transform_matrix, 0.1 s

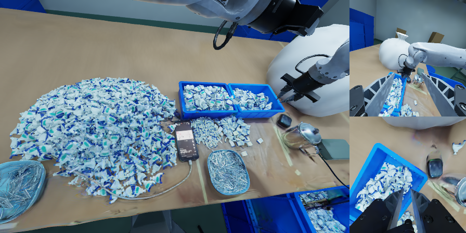R 399 -593 112, 6 -8 -99, -87 -50 -1, 14. L 415 -365 363, 3 -96 -27, -94 -12 31, 59. Camera 152 -21 470, 47 -20 -86, -15 -98 15
right matrix: 0.496 -0.867 0.055 0.399 -0.863 -0.499 -0.085 -0.593 0.101 -0.006 -0.995 0.112; gripper: 0.014
left matrix: 0.326 -0.945 0.032 0.415 -0.242 -0.116 -0.963 -0.365 0.914 0.306 -0.267 0.363; gripper: 0.059

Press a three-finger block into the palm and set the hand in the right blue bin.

done
